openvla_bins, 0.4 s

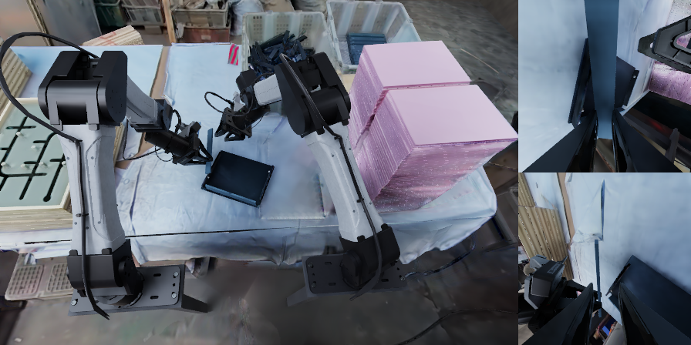R -121 -122 830, -69 38 61, 72 32 61, 36. L -168 -42 808, 65 35 68, 76 -36 -54, 21. Camera 768, 4 -51 -86

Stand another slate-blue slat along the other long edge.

125 125 128 129 123 128 91 132 125 129 128 129 124 0
